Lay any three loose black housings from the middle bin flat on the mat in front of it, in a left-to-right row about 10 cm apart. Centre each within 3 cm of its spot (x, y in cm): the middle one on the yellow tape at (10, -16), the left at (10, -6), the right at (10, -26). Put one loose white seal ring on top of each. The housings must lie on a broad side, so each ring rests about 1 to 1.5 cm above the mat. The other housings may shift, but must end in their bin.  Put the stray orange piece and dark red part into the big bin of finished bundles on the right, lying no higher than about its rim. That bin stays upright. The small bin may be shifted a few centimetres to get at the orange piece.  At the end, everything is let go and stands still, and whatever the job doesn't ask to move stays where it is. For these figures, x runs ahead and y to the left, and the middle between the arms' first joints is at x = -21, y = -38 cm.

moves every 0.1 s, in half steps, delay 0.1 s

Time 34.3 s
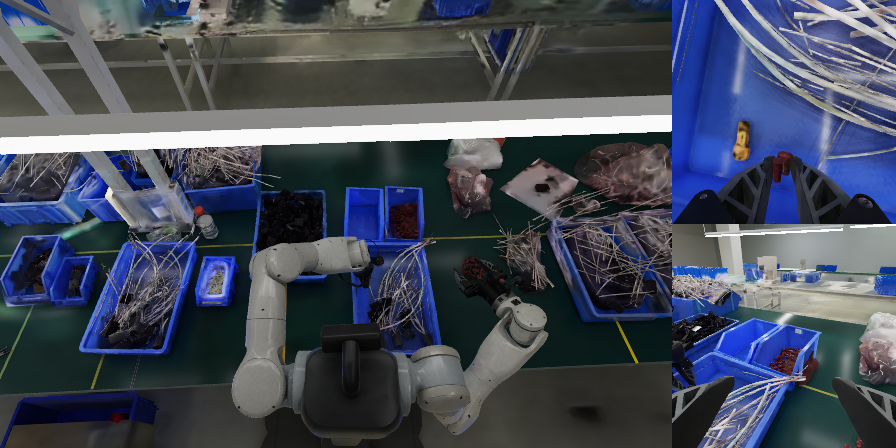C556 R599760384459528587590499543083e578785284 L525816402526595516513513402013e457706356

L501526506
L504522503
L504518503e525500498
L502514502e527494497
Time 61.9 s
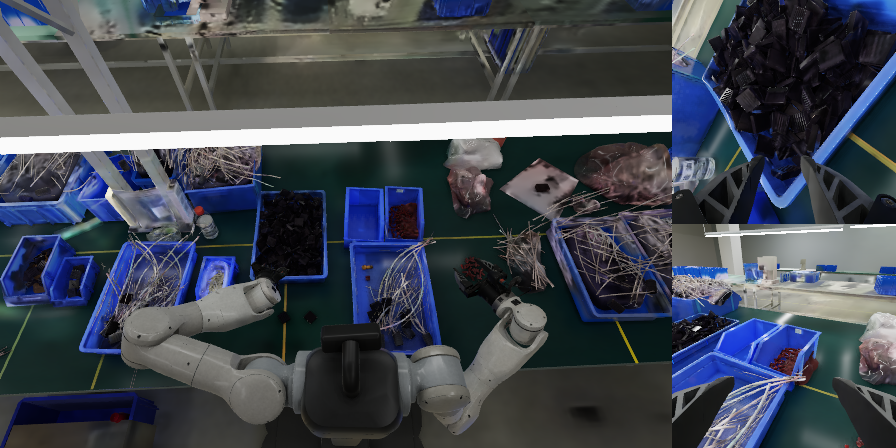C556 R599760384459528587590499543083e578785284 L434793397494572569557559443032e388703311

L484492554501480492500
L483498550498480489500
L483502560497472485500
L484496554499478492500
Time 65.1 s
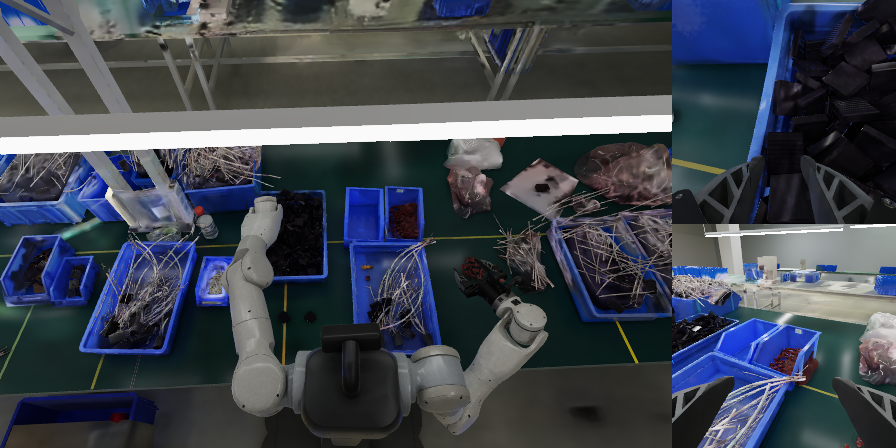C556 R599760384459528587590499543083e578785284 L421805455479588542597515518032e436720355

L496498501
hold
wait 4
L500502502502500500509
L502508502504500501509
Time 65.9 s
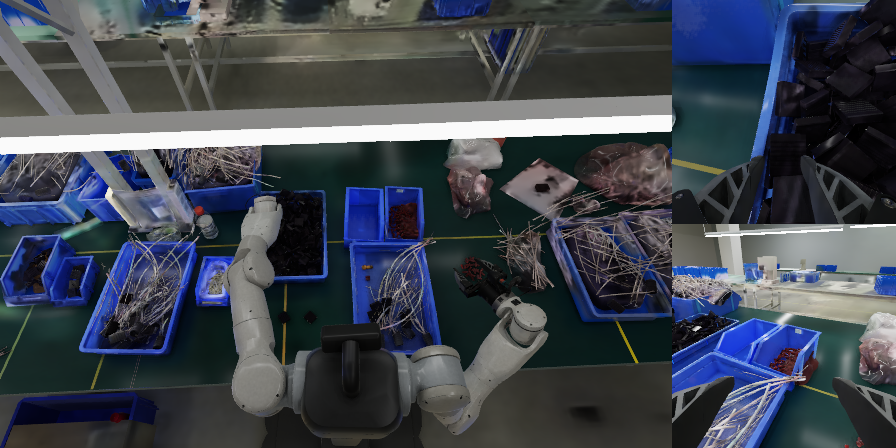C556 R599760384459528587590499543083e578785284 L420805455478588542597515518033e436720355

L500510502506500503505
L498510502
L498504500
L500506502
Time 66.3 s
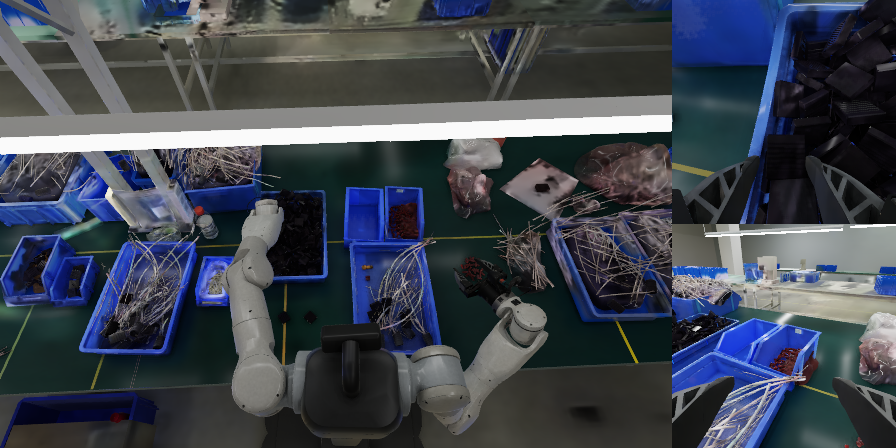C556 R599760384459528587590499543083e578785284 L420806456477587544597516518040e436720355

L502510502
L501508504
L497508504
L499508504
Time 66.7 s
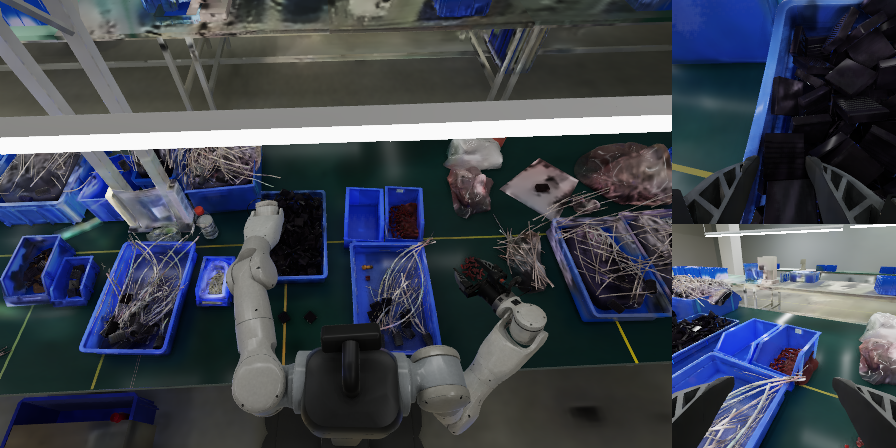C556 R599760384459528587590499543083e578785284 L421808456478587544597515519040e439721356

L499506506
L499502504
L497500504e494500499
Le488500498
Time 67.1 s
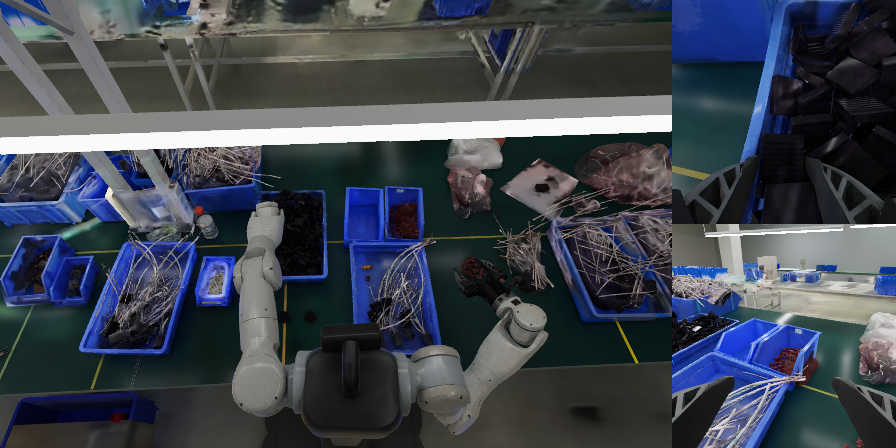C556 R599760384459528587590499543083e578785284 L420809456477586545597516519040e443721357

Le488500498
Le488500498
Le488500498
Le488500498
Le486500498
Le486500498
L500502502500500500480
L500502502500500500480
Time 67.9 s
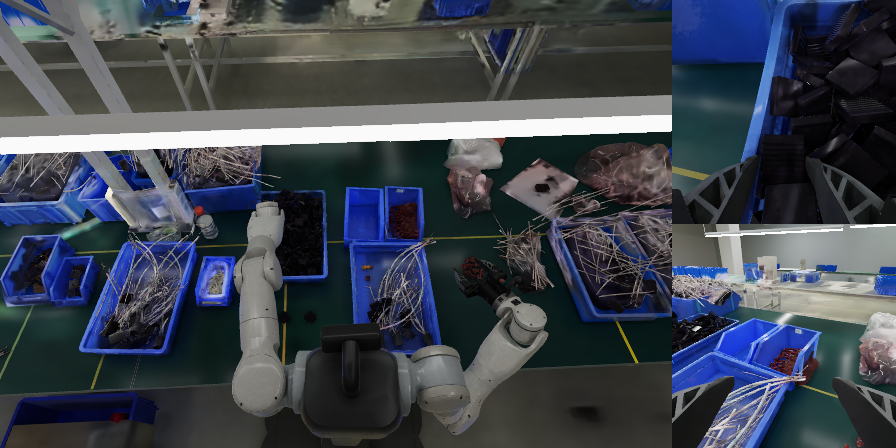C556 R599760384459528587590499543083e578785284 L421809456477586545597516518037e443721357

L500500502500500500487
L500500502500500500488
L500500502500500500488
L499496504516502503490
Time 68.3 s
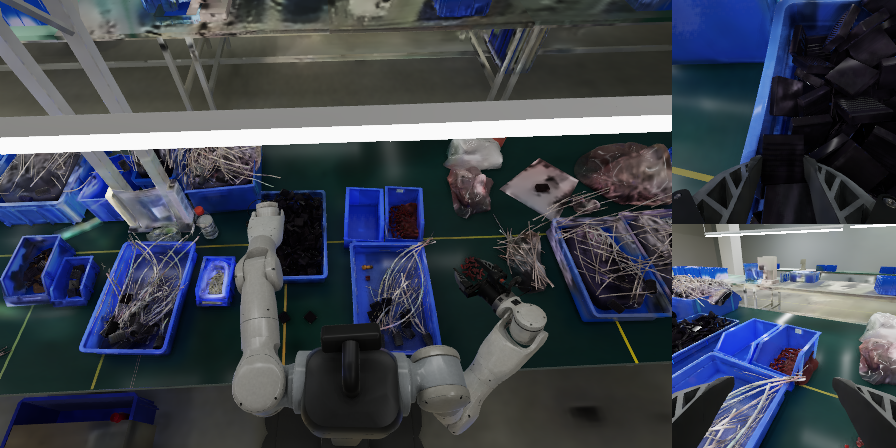C556 R599760384459528587590499543083e578785284 L421810456477586545597516518033e443720357

L499492508532504506490
L499484506530504505490e459450491
L497478506522504504490e455470488
L494456499511500498490
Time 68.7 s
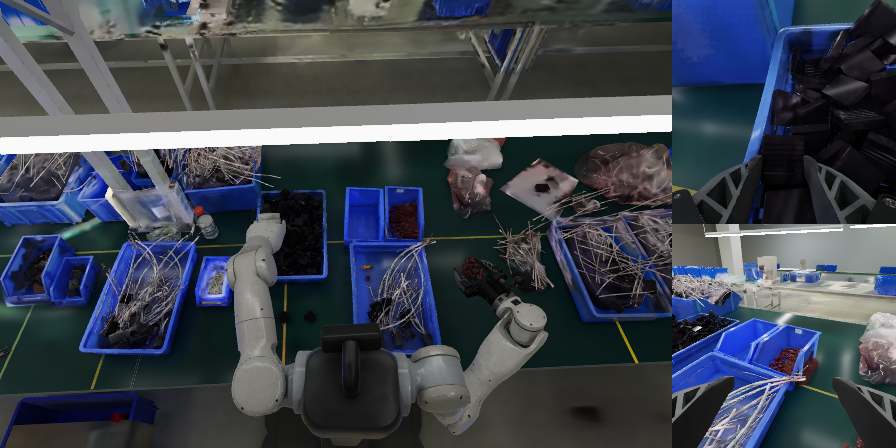C556 R599760384459528587590499543083e578785284 L420807458475576561597517518033e439712356

L492440490
L488450498
L489486496e485492495
L492508490e488504498
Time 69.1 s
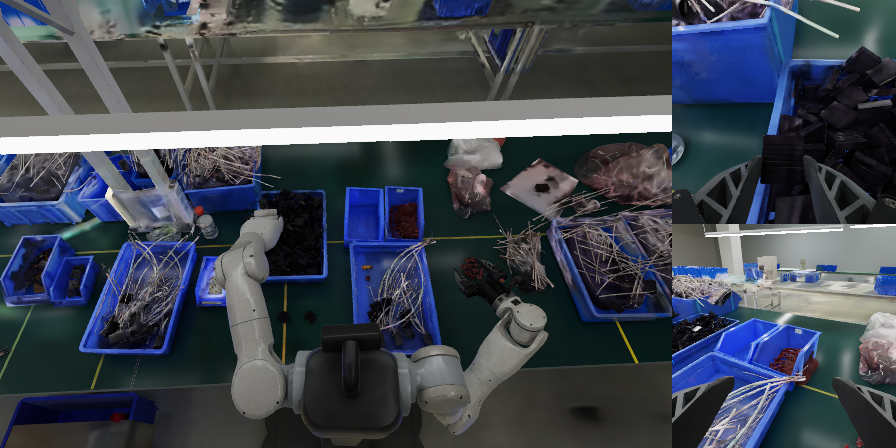C556 R599760384459528587590499543083e578785284 L420798458476574563597516518033e436705354

L493506495
L495504495
L495504495
hold
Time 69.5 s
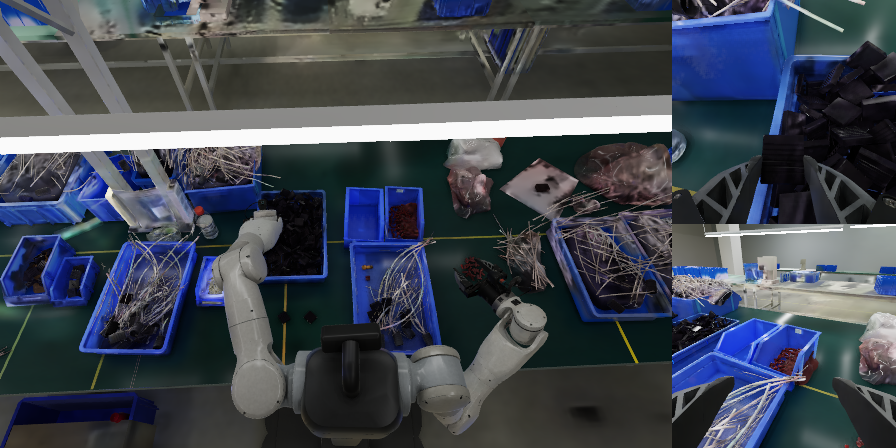C556 R599760384459528587590499543083e578785284 L419799458476574563597516518033e434705353

hold
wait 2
L501474472498516500490
L500448445494532499490
L494442428494536499490
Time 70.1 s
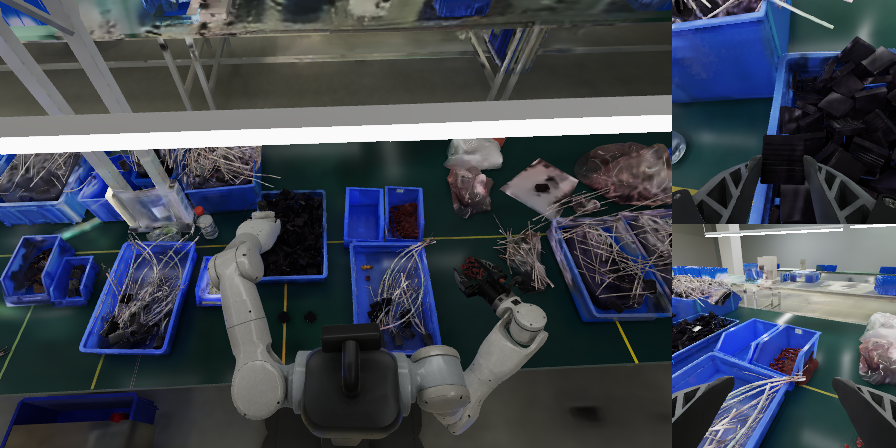C556 R599760384459528587590499543083e578785284 L420795454481575563598516510033e432700351

L501456423492538499490
L502478419492536499490
L499490425494532499490e447462446
L500502441494522497490e456480460
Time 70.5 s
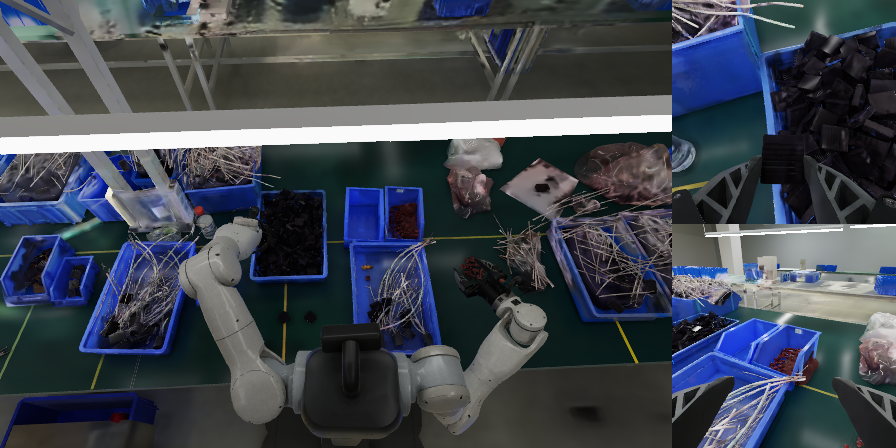C556 R599760384459528587590499543083e578785284 L419787439498578563597516483033e423684340

L504504444496520497490
L503506436498528500490
L499510439496524499490
L499508439494522499490
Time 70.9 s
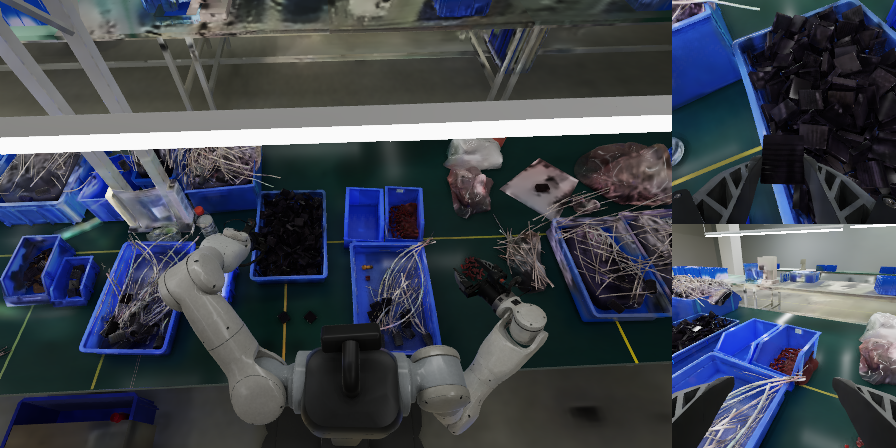C556 R599760384459528587590499543083e578785284 L420788427510580560593515465033e416680333

L502506433496528497490e465492459
L498508441496524497490e464498463
L500508441496522497490
L503506436496528499490
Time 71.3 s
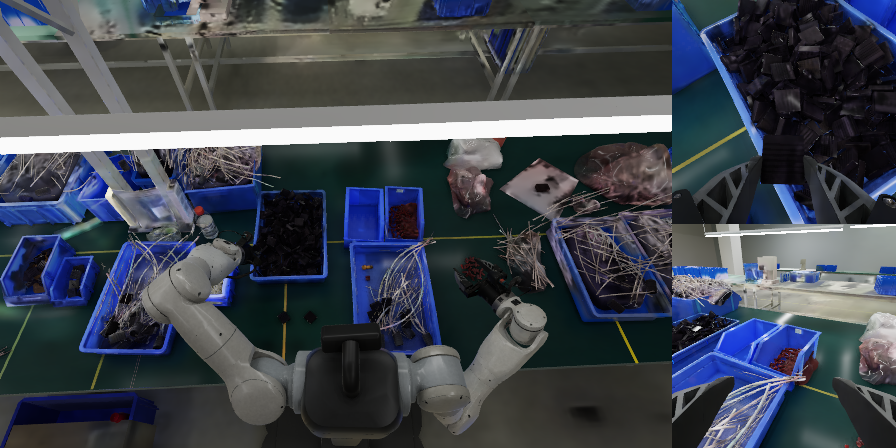C556 R599760384459528587590499543083e578785284 L420790414521581554585512448033e410679326

L499510439496524499490
L500514443496524499490
L499518435496528499490e474506473
L500516445496522499490e474508475
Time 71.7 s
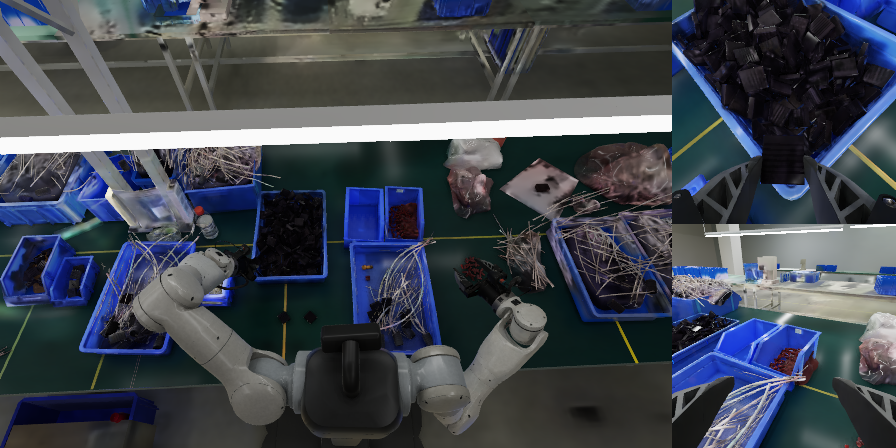C556 R599760384459528587590499543083e578785284 L420792401531583546573511432033e407677322

L501520449496522497490
L502528443496528497490
L497528449496522499490
L498532453496522499490
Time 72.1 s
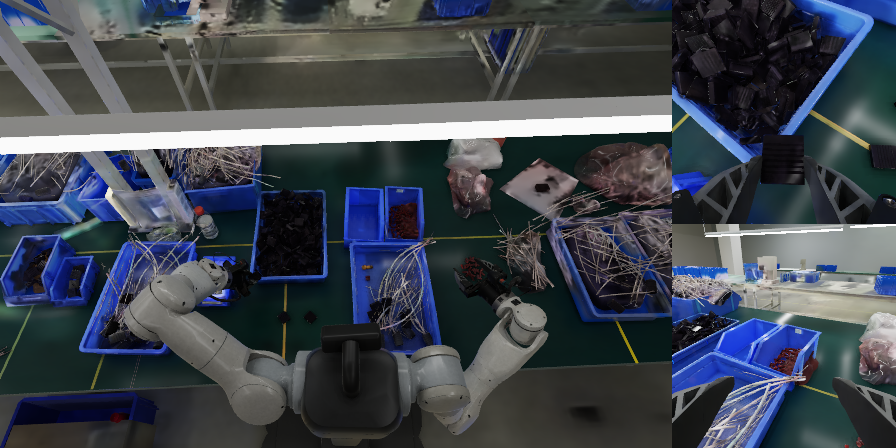C556 R599760384459528587590499543083e578785284 L420797390539584538559508420033e403679318

L501540447496528499490
L496540453494524499490e480526498
L496538455496524499490e478528496
L498542453496526499490
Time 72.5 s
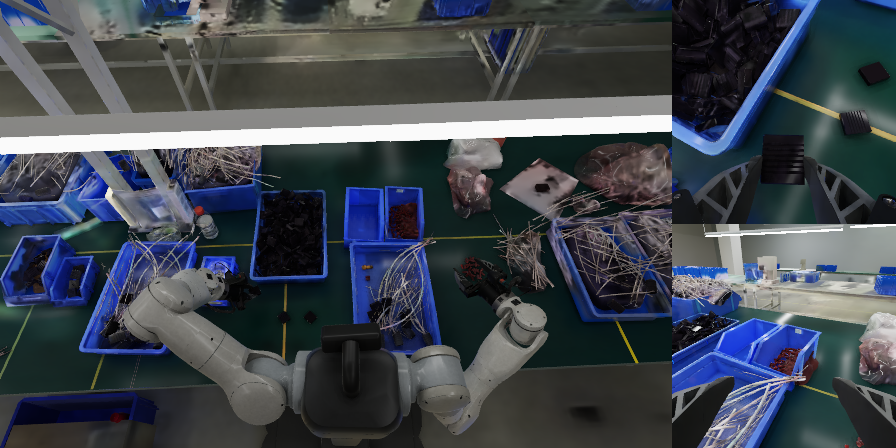C556 R599760384459528587590499543083e578785284 L420804379546585527543505410033e401683319

L498538455496522499490
L498538455496524499490
L496542453496526499490
L498540455496524499490
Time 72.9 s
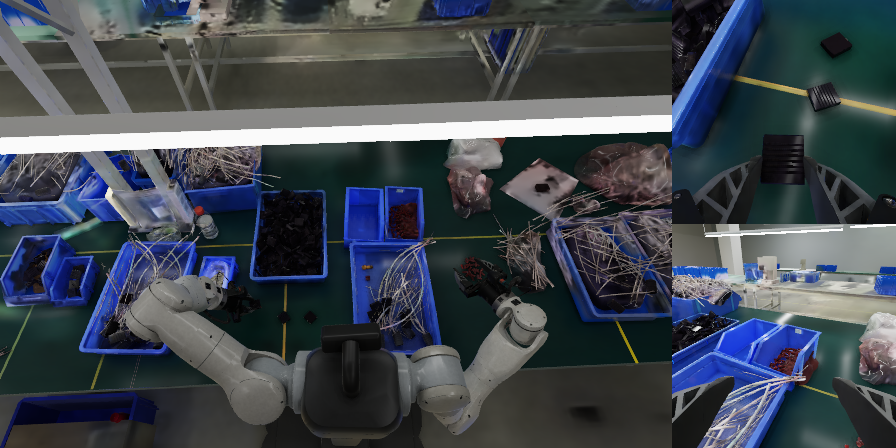C556 R599760384459528587590499543083e578785284 L420812369550585515526502403033e399688321

L499536473498514500490e486532502
L500534490500506500490e484532499
L499532494500504500490
L499524496
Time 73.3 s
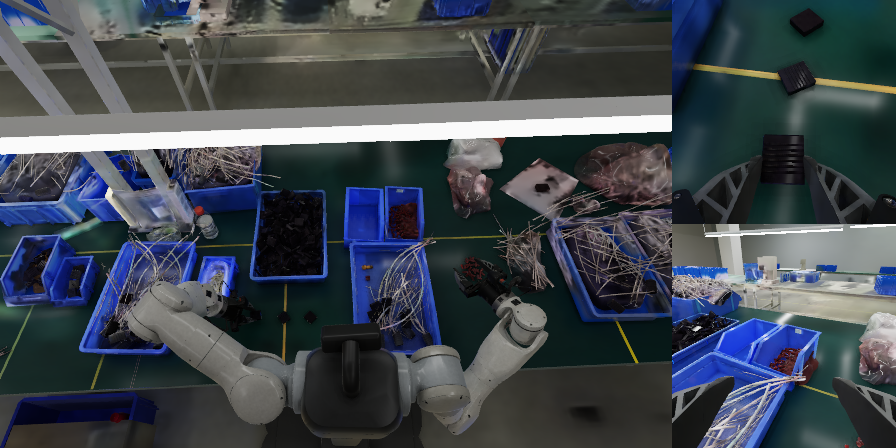C556 R599760384459528587590499543083e578785284 L420820364551585509516500401033e397694322

L498520498500502498490
L498516498
L498514498500502500490
L500510500
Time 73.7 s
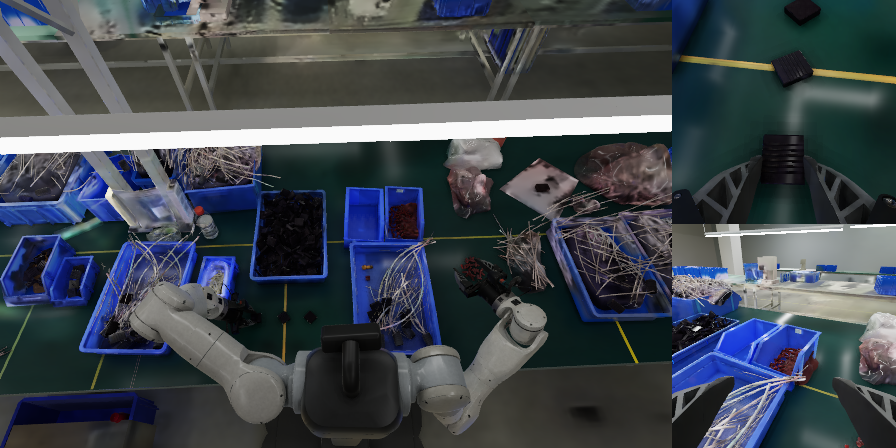C556 R599760384459528587590499543083e578785284 L419823363552585507515500401033e396697323

L500510500
L500510500500502500490
L500510500
L498506500
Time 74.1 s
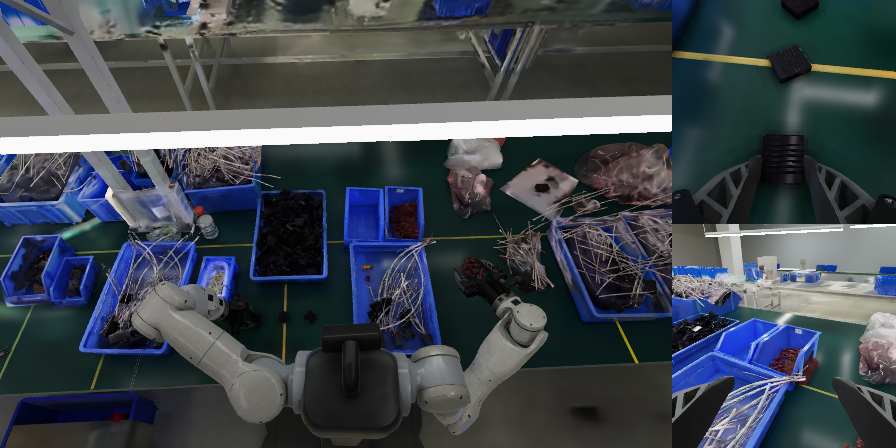C556 R599760384459528587590499543083e578785284 L419825362552585507514499401033e396699324

hold
hold
hold
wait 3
L502500502500502500514
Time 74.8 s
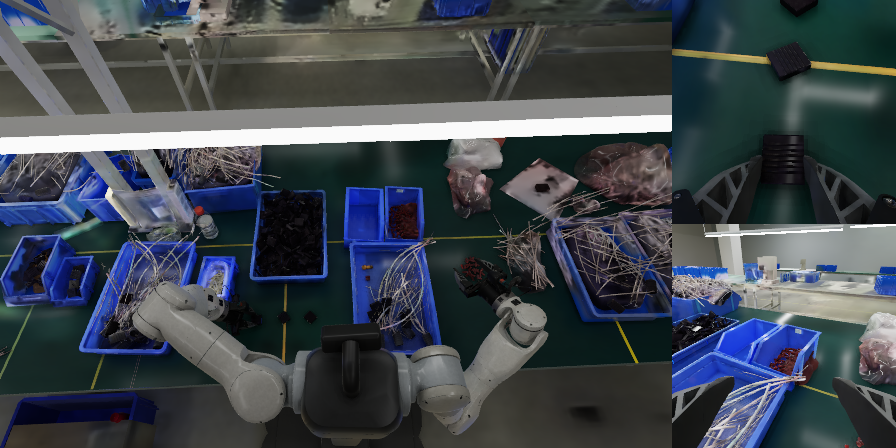C556 R599760384459528587590499543083e578785284 L419826362552585507513500401033e396699324

L502500502500502500514
L500500500500500500511
hold
hold
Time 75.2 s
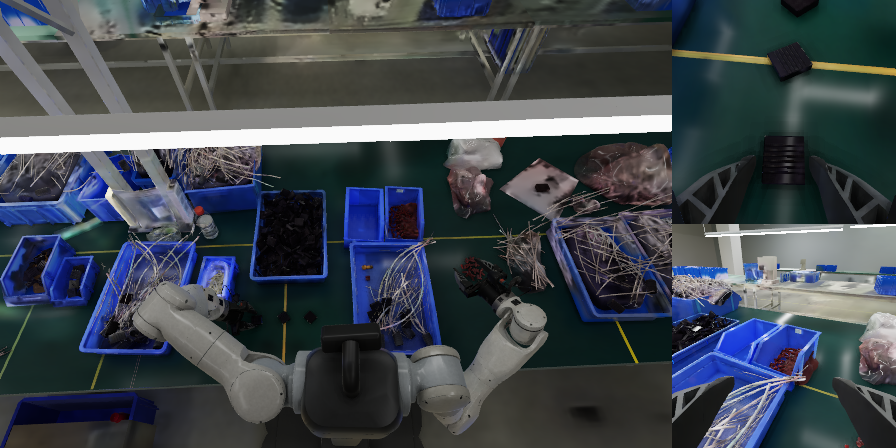C556 R599760384459528587590499543083e578785284 L419826362552585507513500401046e396699324

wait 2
L493470505499498504500
L486440512499498506500
L464422534497494516500
L441424546494488525500
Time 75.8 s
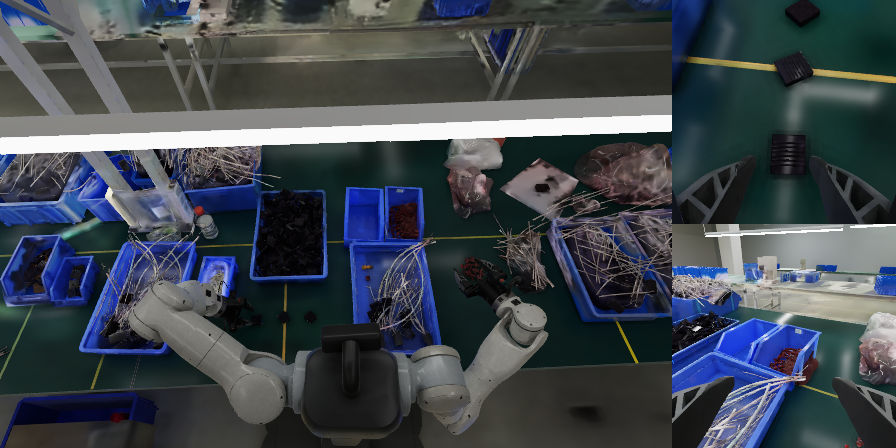C556 R599760384459528587590499543083e578785284 L417818364549587506515499401046e398693322

L429428559495486530500e522450492
L420438561494486532500e519468497
L431458559495488526500
L439476556496492522500
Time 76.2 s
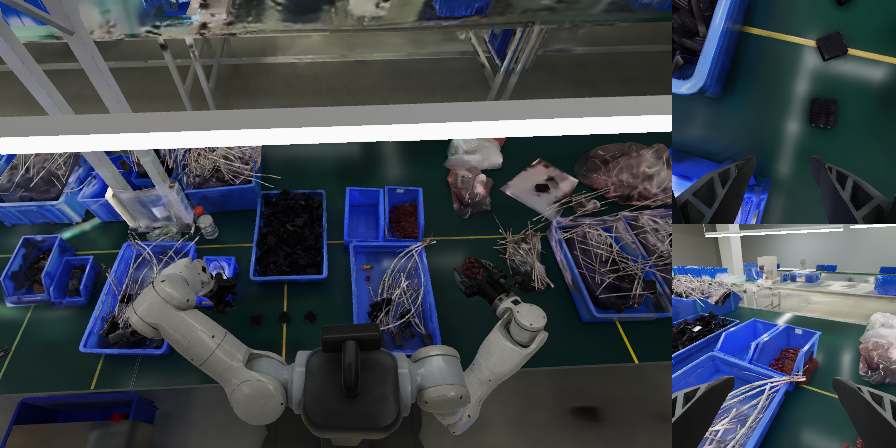C556 R599760384459528587590499543083e578785284 L402805375529595505525498403046e402684322

L439490544495492519500
L462492532498494514500
L462504532498494514500
L453514538495492515500e505532529
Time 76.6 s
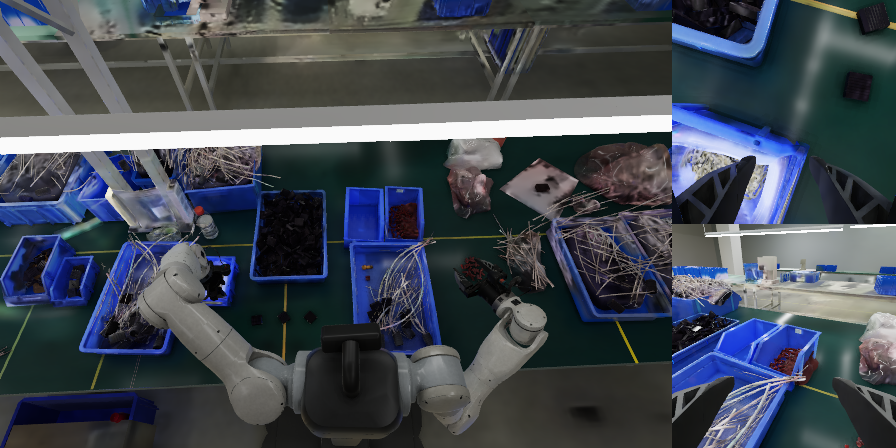C556 R599760384459528587590499543083e578785284 L392803383517598504530498405046e406685327

L446516541497492518500e505538531
L460512532498494512500
L474518520498496510500
L478522519499496508500
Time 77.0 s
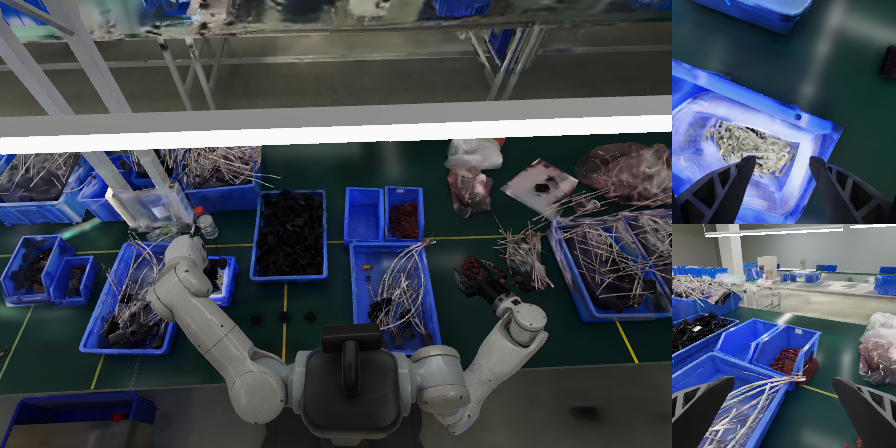C556 R599760384459528587590499543083e578785284 L384806389507600502534499406046e407691333

L483522515499498506500
L485518514499498506500
L488514512
L490512508
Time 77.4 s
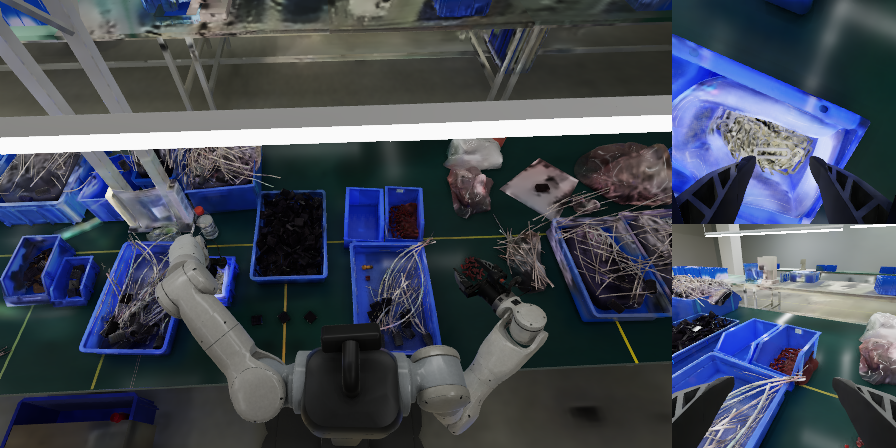C556 R599760384459528587590499543083e578785284 L380810392503600501536500407046e408696336

L493508507500498502500
L495508505
L495508505500500502500
L495508505500500502500
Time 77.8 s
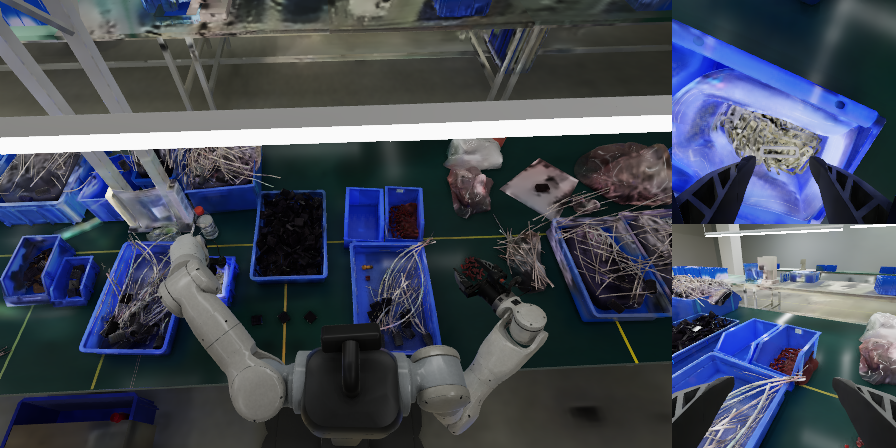C556 R599760384459528587590499543083e578785284 L379812393502600501537500407046e408698337

L497508508500498502500
L497504506
hold
hold
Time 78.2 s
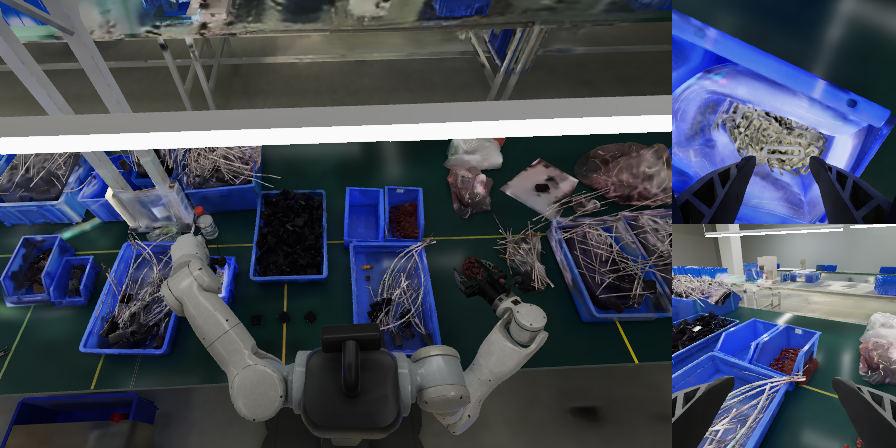C556 R599760384459528587590499543083e578785284 L378813394500600501538500407046e409700338

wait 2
L502506500
L502510500
L500512500
L500506502
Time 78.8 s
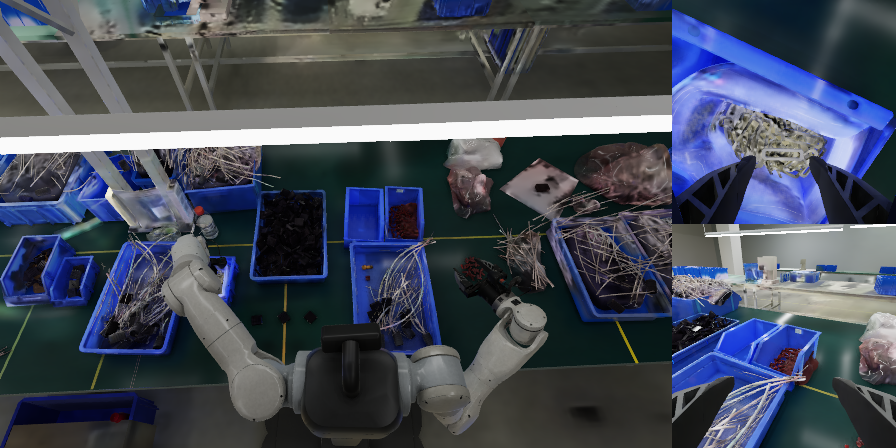C556 R599760384459528587590499543083e578785284 L378814393501600500538500407046e409700339

L500506502
L500508502
L500510502
L502508502
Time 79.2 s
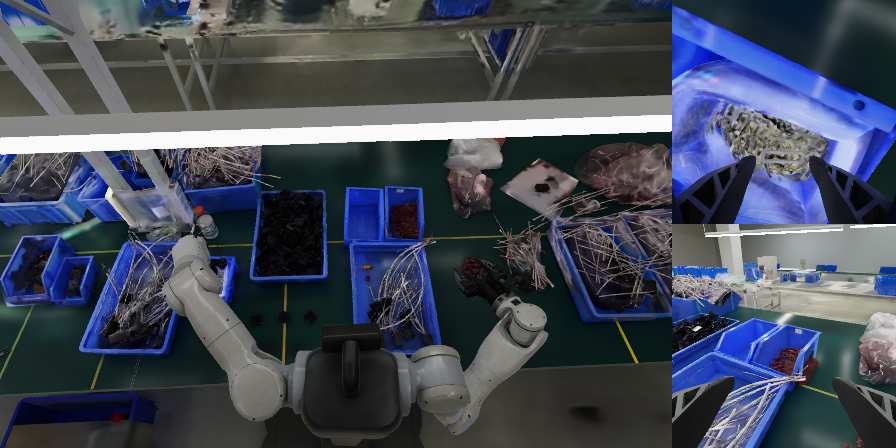C556 R599760384459528587590499543083e578785284 L378816393500600500538500407046e409701339

L502508502
L502508502
L500506502
L500504502
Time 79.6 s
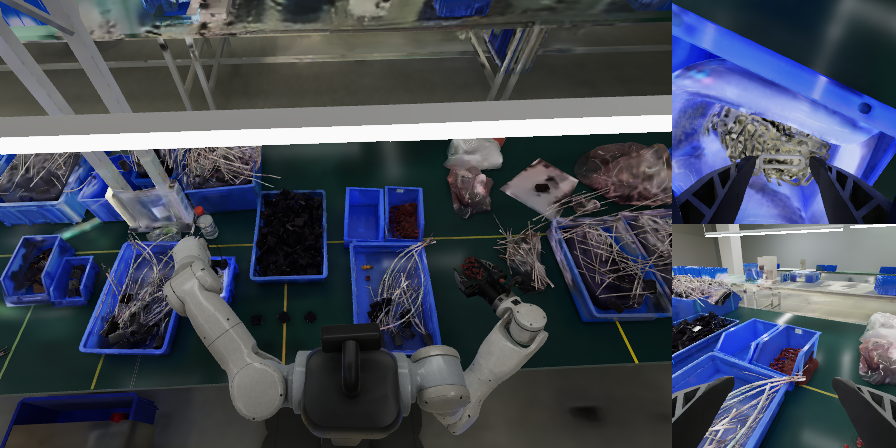C556 R599760384459528587590499543083e578785284 L378817393500600500538500407046e409703339

L502504502
L502504502
L500504502
L500506500
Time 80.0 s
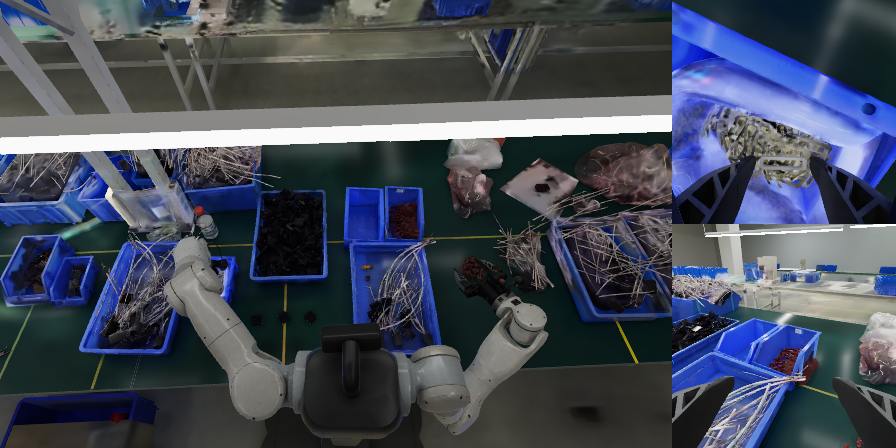C556 R599760384459528587590499543083e578785284 L378818394500600500538500407046e409703339

L500500500
hold
hold
L500496498
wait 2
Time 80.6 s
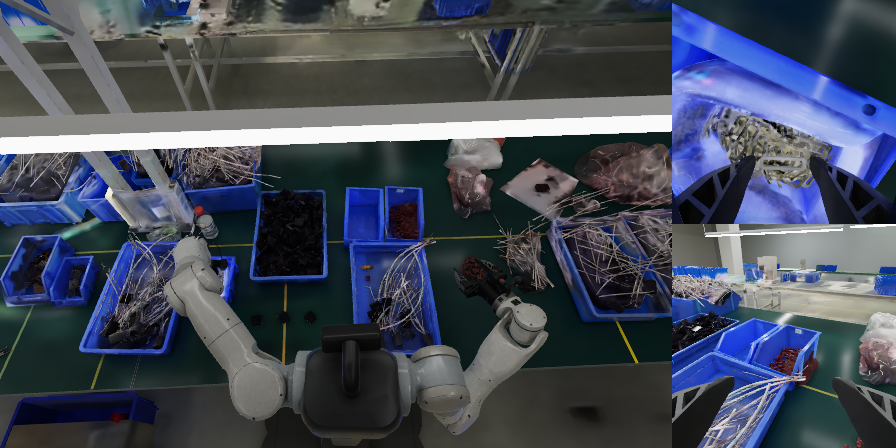C556 R599760384459528587590499543083e578785284 L378818394501600500538500407046e409703339

hold
hold
L498500500500500500478
L498500500500500500478
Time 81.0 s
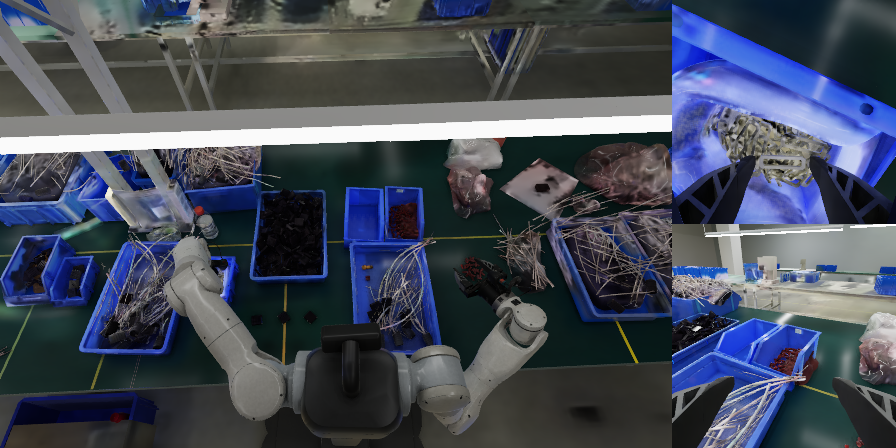C556 R599760384459528587590499543083e578785284 L378818394501600500538500407042e409703339

L498500500500500500488
L498500500500500500490
L500500500500500500490
L500500500500500500490
L500488500
L500474500
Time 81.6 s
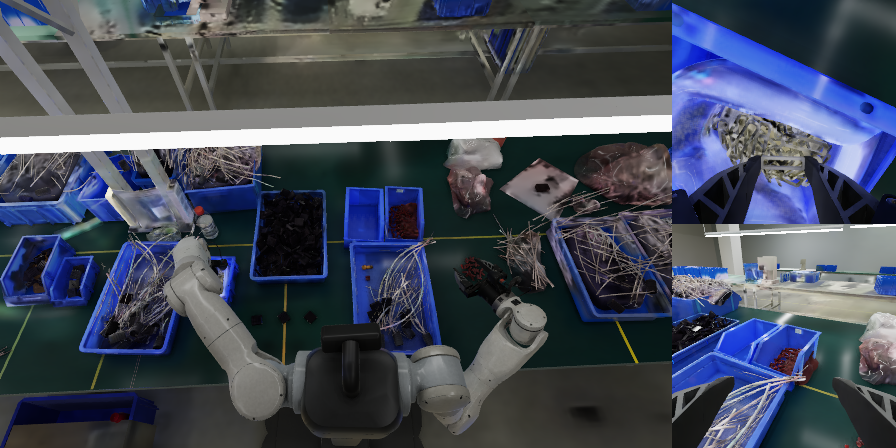C556 R599760384459528587590499543083e578785284 L378817393501600500538500407036e409702339

L502442500
L502416498
L502442502
L502484502
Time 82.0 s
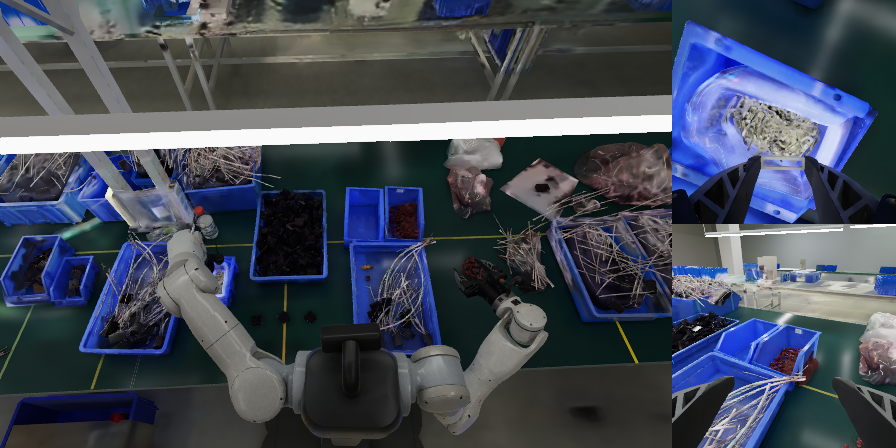C556 R599760384459528587590499543083e578785284 L378805394501600501538501407036e409695336

L503504496
hold
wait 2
L527494483
L551488466
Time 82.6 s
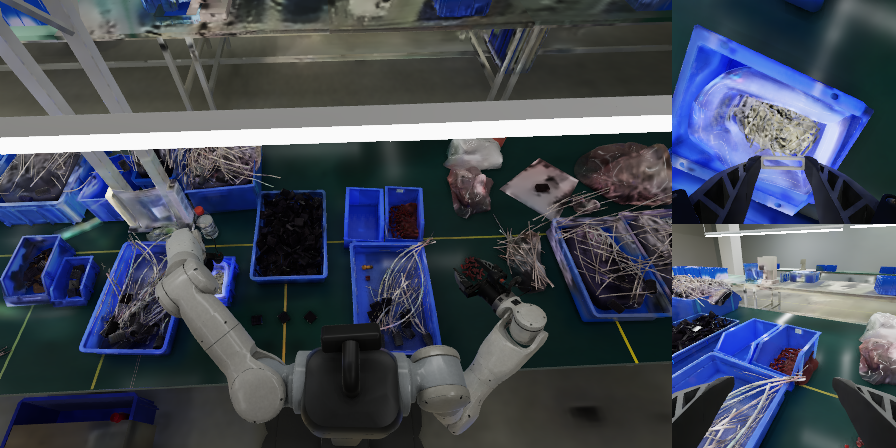C556 R599760384459528587590499543083e578785284 L378805393500600501538500407036e409693335

L560488460
L558494457
L561498456498502500490
L560498458
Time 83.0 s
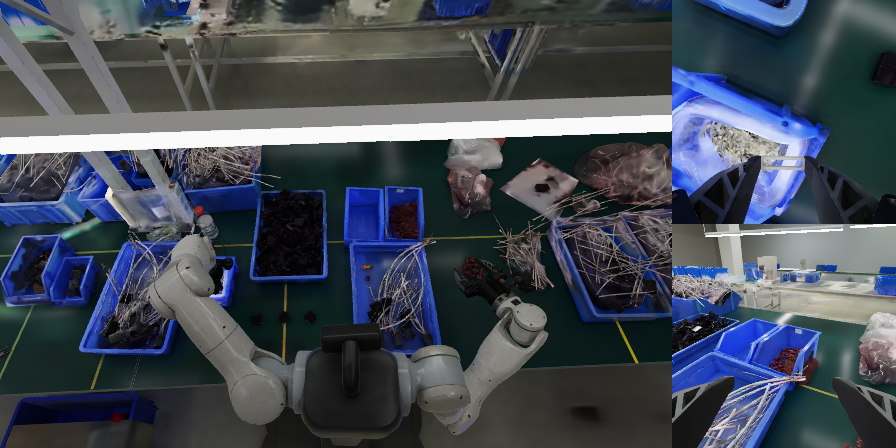C556 R599760384459528587590499543083e578785284 L389803385500600501538501407036e410684331

L558504457e493476472
L561512456500502500490e488482474
L562516458
L560520460
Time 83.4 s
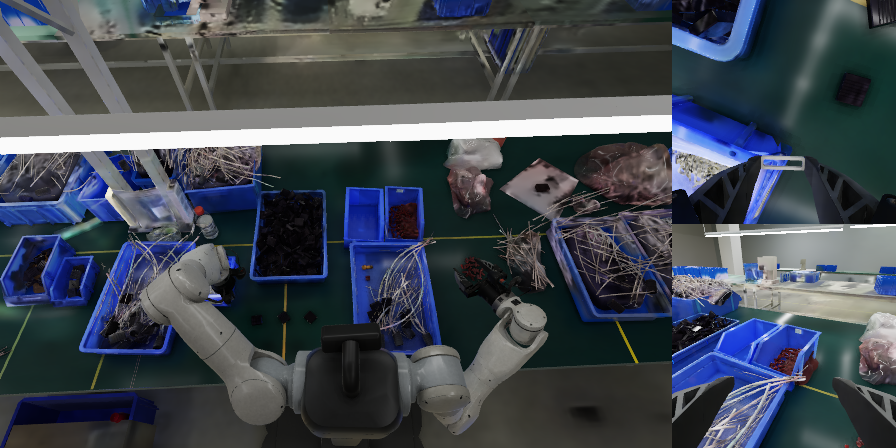C556 R599760384459528587590499543083e578785284 L400804377499600500537500407036e410679326

L558526459
L556528461498504500490
L553532463
L551538464e487518504
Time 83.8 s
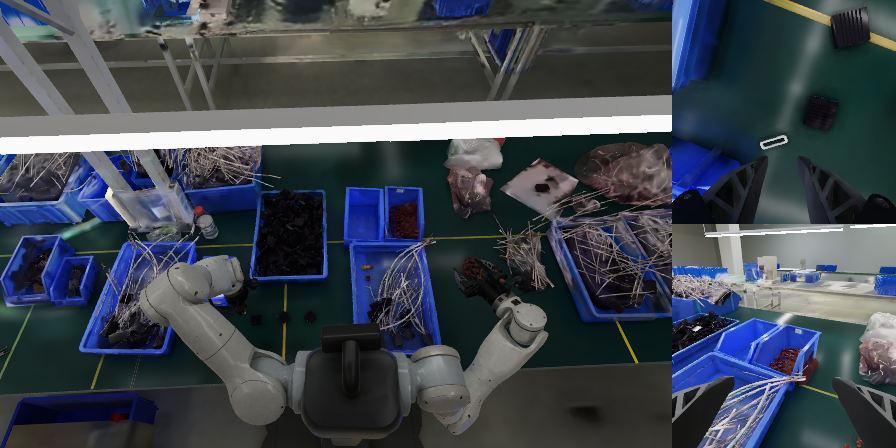C556 R599760384459528587590499543083e578785284 L411809370499600500536500407026e410679326

L545536465e483522503
L500500500500500500500
L500500500
L501502504
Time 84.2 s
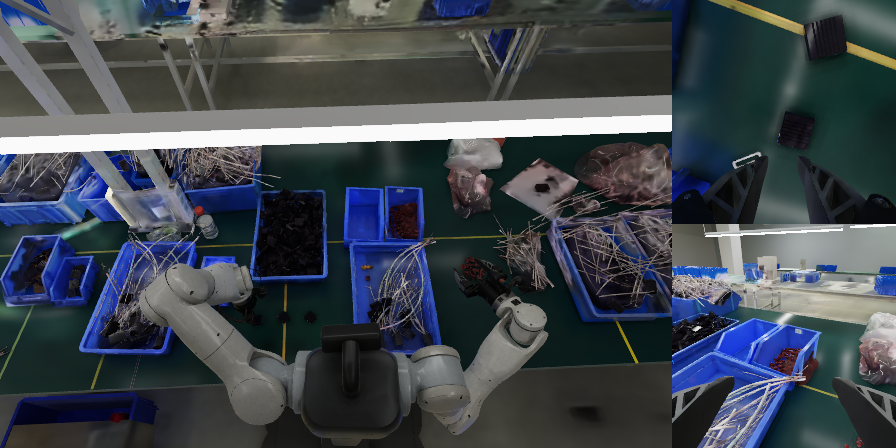C556 R599760384459528587590499543083e578785284 L416813366499600500535500406025e408681326

L512508490
L502500500
hold
L495502503500516500495
L491504506500532498495
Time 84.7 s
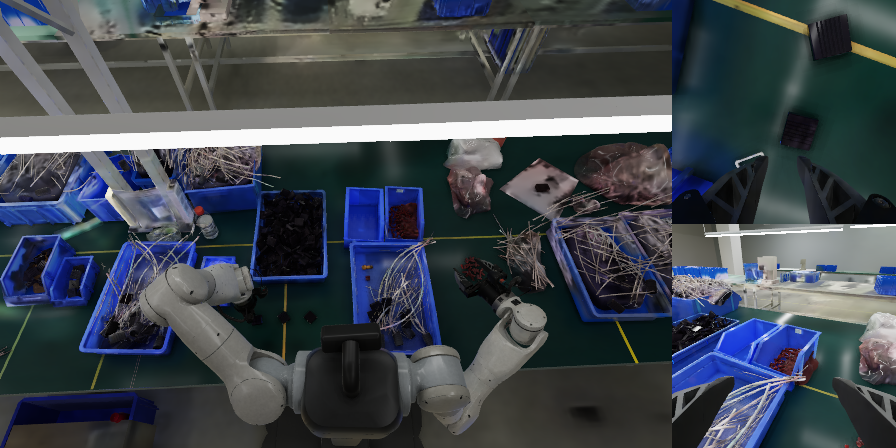C556 R599760384459528587590499543083e578785284 L416814366499600500533500406024e408681327

L486506508500536500500
L484506507500536500500
L487506506498536500500
L485506505498536502500
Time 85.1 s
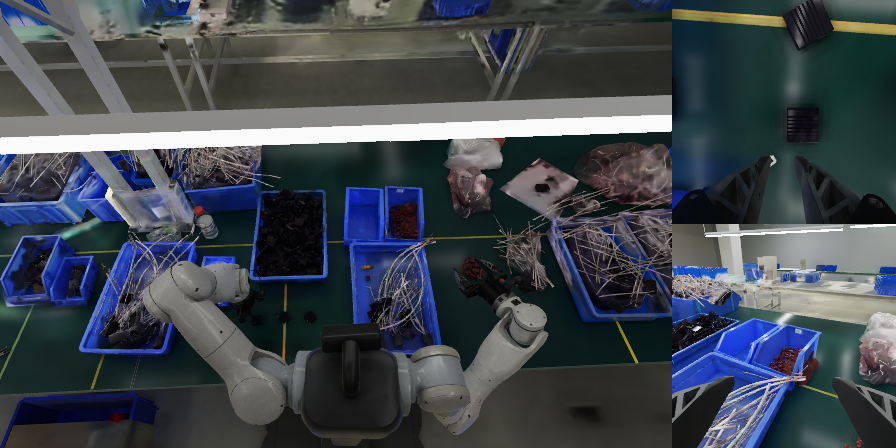C556 R599760384459528587590499543083e578785284 L414815367500600500507500400021e410681328

L484504507500538500500e496508501
L484504507500536500500e490508498
L486506508500534500500
L488506508500536500500
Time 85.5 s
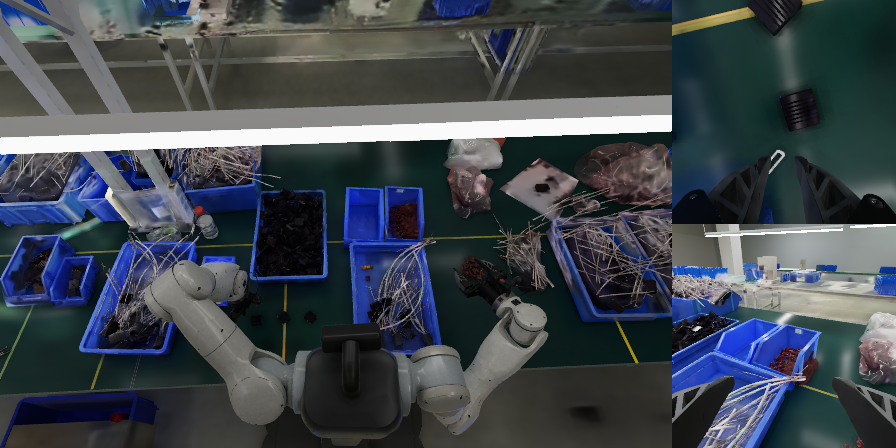C556 R599760384459528587590499543083e578785284 L412816368500600500480500402021e410682329

L486506510500538500500
L484504509500538500500
L484504509500536500500
L486506508500536500500e492510499
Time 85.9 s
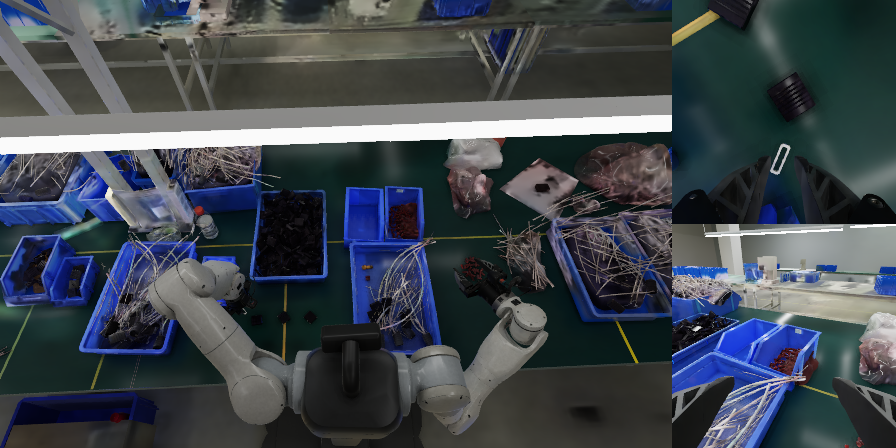C556 R599760384459528587590499543083e578785284 L409817370500600500453500412021e410683331

L486506508500536500500e490512498
L490506508500536498500
L492512509502524498500
L495516503500512500500
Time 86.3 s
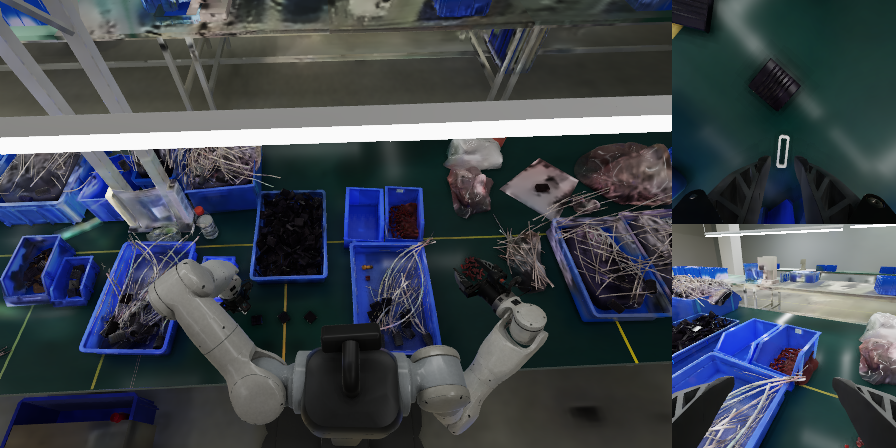C556 R599760384459528587590499543083e578785284 L407818371500600500432500426021e410685331

L498516500500506500500
L499510504500506500500
L497510504
L497510504500506498500
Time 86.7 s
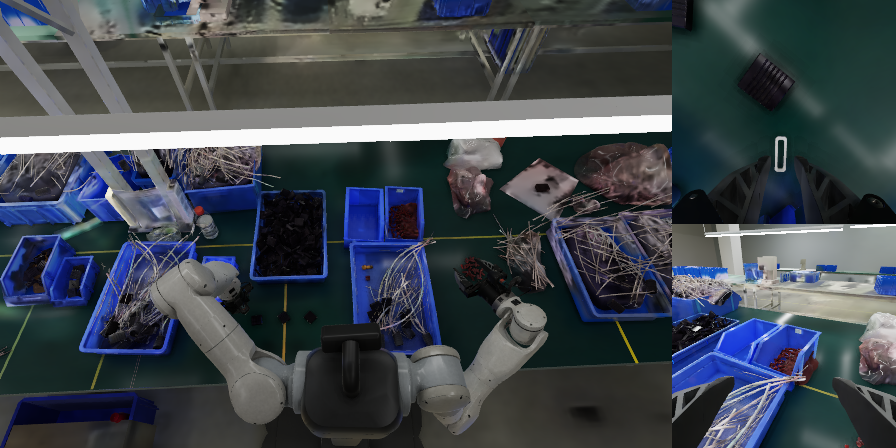C556 R599760384459528587590499543083e578785284 L406821371500600499429499430021e409687333

L499510504500506498500
L499508504500504500500
L500504502
hold
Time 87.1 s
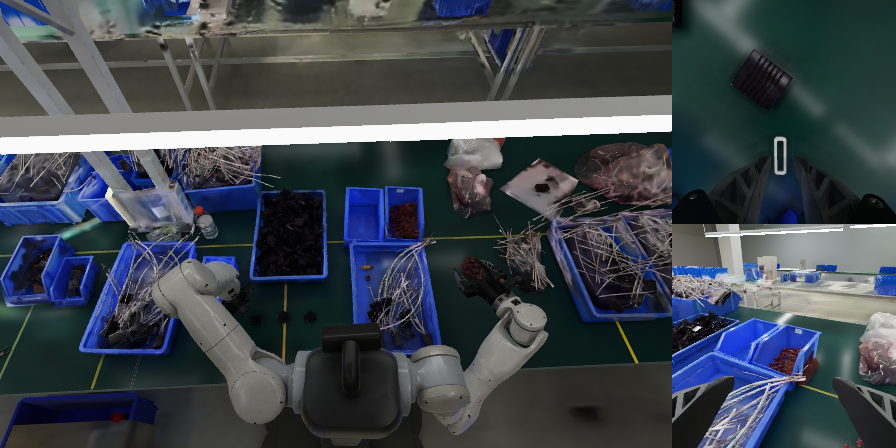C556 R599760384459528587590499543083e578785284 L406823372500600499426499432021e409689334

hold
hold
L501504504
L501508504
L501510504502498500500
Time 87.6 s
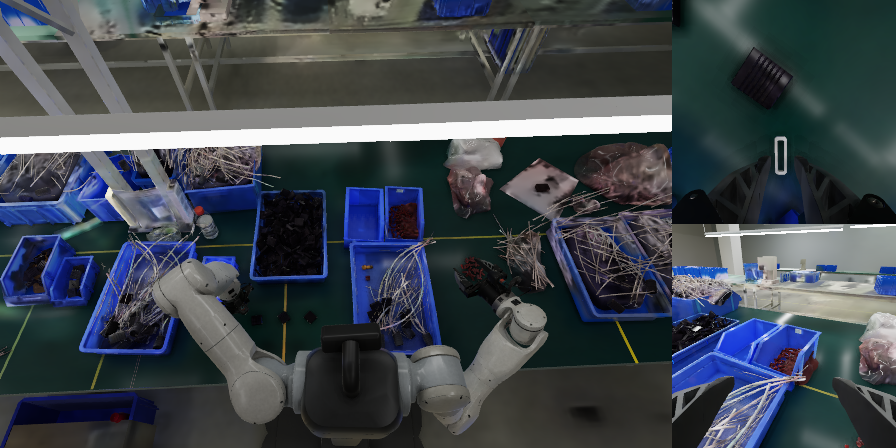C556 R599760384459528587590499543083e578785284 L406824372500600499426500433021e409689334

L501510504
L502510502
L502508502
L500508502
